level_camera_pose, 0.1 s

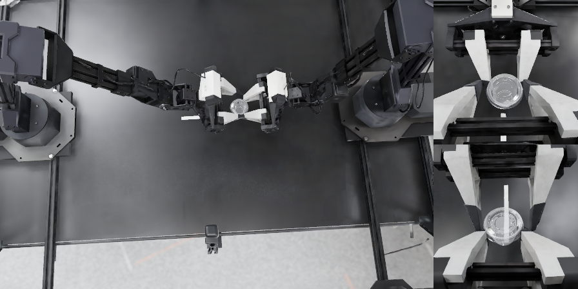R 59 918 319, -92 40 -5, -5 1 100, 32. L 50 897 321, 89 45 6, 6 1 -100, 54. Camera 971, -1 97 24, 100 1 0
R515729330408540495495501600032 L512724330589545506506501400054

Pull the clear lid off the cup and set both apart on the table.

R515729329408540495495500600031 L512724330589545505505501400048
